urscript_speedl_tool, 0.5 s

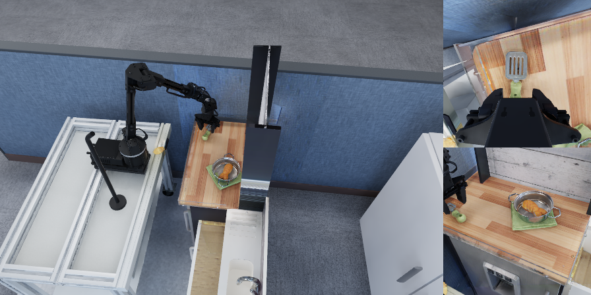R -52 980 877, 1 100 0, 94 -1 -35, 40. Camera 1028, 0 78 62, 100 0 0

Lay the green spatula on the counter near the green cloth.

speedl(in_tool([0.001, -0.001, 0.050, 0.01, -0.01, 0.00]), a=5)
rq_move(255)
